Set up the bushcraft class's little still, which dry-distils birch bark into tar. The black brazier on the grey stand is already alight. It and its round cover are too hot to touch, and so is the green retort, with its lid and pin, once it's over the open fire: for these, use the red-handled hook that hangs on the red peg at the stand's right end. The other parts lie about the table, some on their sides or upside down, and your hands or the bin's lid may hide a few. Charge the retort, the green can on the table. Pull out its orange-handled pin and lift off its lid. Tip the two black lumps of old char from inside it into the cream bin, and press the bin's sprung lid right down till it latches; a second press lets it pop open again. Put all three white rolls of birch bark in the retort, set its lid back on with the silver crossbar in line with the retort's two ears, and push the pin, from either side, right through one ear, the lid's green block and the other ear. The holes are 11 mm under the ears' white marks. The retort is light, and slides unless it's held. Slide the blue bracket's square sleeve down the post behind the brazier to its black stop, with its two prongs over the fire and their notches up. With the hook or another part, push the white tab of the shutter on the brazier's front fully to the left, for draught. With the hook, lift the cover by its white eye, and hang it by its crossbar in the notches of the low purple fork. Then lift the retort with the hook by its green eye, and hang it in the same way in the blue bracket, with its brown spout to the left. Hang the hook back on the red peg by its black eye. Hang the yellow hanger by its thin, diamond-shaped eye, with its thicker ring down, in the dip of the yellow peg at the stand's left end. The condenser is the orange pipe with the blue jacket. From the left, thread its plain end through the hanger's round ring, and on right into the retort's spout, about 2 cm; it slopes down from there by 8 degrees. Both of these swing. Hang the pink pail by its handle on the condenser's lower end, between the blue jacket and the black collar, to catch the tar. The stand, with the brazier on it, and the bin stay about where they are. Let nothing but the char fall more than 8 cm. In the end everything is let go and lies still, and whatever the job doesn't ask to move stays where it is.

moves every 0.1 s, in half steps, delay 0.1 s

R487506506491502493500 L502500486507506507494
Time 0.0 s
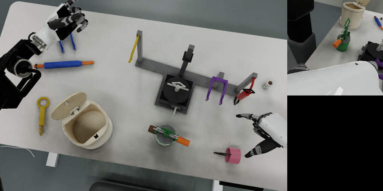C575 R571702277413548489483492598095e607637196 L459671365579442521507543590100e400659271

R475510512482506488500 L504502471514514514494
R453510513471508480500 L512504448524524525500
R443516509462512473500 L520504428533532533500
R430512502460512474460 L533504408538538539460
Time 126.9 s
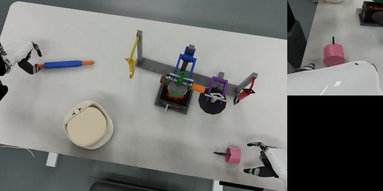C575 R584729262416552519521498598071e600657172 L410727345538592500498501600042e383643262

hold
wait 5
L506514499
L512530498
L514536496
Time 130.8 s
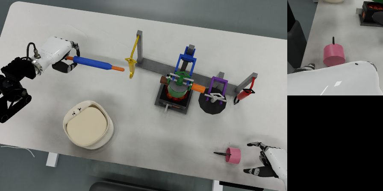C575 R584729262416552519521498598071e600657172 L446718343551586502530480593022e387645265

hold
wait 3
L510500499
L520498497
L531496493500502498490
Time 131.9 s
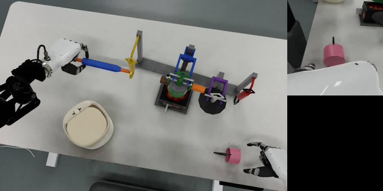C575 R584729262416552519521498598071e600657172 L456718340551586502530480593022e389645267

L543492490
L541494488
L537494488
L533494491
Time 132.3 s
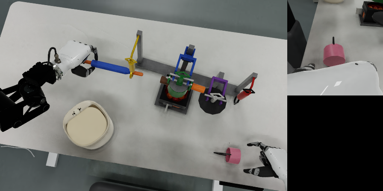C575 R584729262416552519521498598071e600657172 L463717338551586502530480593022e391646269

L533494491
L533494491
L533494491
L533494491
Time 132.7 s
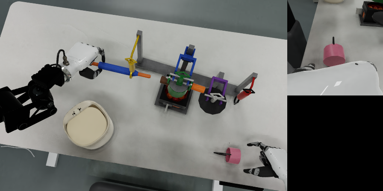C575 R584729262416552519521498598071e600657172 L468716336551586502530480593022e393646270

L533494491
L521494495
L510496499
L502498502
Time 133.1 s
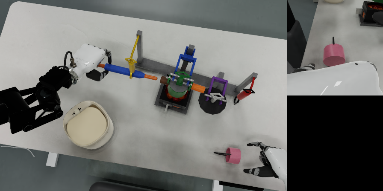C575 R584729262416552519521498598071e600657172 L472716335551586502531480593022e395646271

L502498502
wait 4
L504496499
L508496499
L514498496
L516498496
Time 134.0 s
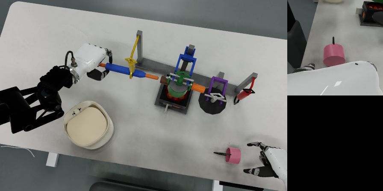C575 R584729262416552519521498598071e600657172 L474715335551586502531479593022e396646272

L516498496
L515498494
L515498494
L515498494
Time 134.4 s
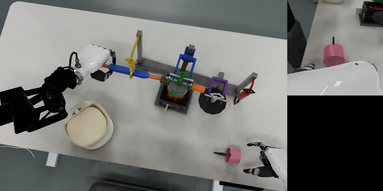C575 R584729262416552519521498598071e600657172 L477715334551586502531479593022e398647273

L515498494
L517498493
L516500496
L514500496
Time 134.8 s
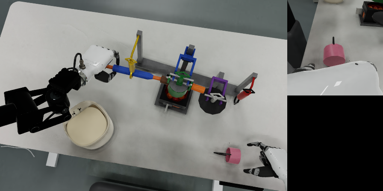C575 R584729262416552519521498598071e600657172 L480715333551586502531479593022e399647274

L506500499498500500528
L502500500498502500528
L500502500500500500515
L498502498500500500505
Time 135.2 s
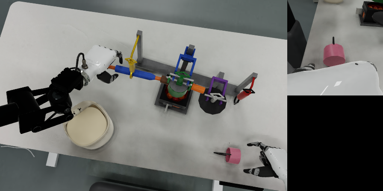C575 R584729262416552519521498598071e600657172 L481714333552586502531479593038e400647274

L498502498
L498504498
L498504498
hold
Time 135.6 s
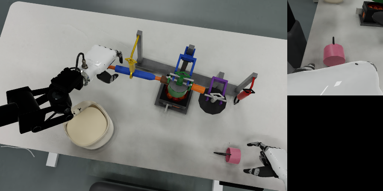C575 R584729262416552519521498598071e600658171 L481715333552586501531480593038e399646274

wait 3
R486508502 L496482501
R472516504 L494464501
R467518507 L493442505
R469516509 L492434501
R471512510 L499442468498512486500
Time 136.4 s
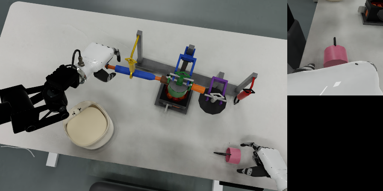C575 R577733262417552519521499598071e599661171 L479704331553585499533480592038e394642271

R475510510 L508454434494526473500
R485504506502500500460 L503458413489532467500
R495500505502500500460 L504450404489534465500
R500500502500500500484 L506448404488534463500
